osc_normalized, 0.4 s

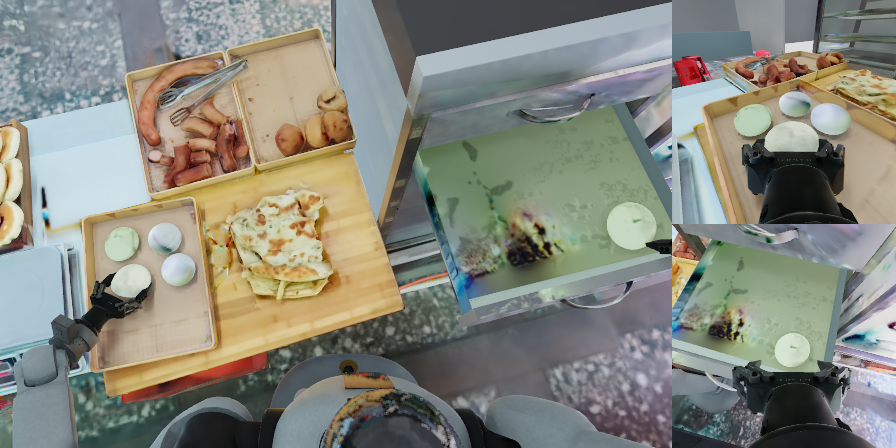R 328 -519 474, 30 17 -94, 48 -88 0, 102. L 342 558 40, 79 -36 -50, -41 -91 1, 85. Camera 91 46 1241, 31 0 -95, -1 -100 0

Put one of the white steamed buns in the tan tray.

[0.041, -0.022, -0.033, -0.008, 0.011, 0.002, -0.99, -0.001, -0.004, -0.021, 0.000, 0.000, 0.000, -0.66]
